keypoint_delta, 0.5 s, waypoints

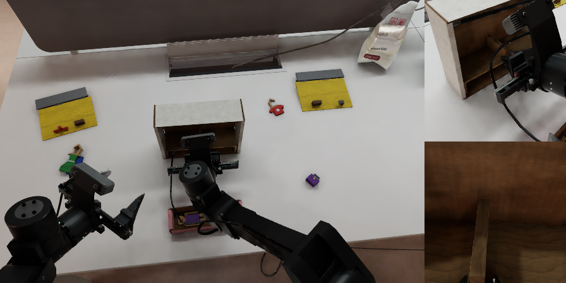R -30 705 385, -7 37 93, 100 -1 8, 15. L -184 583 230, 51 39 77, 83 0 -55, 87. Camera 756, 0 87 50, 100 0 0

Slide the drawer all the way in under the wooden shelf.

R516460447492516492501513496 L500500500
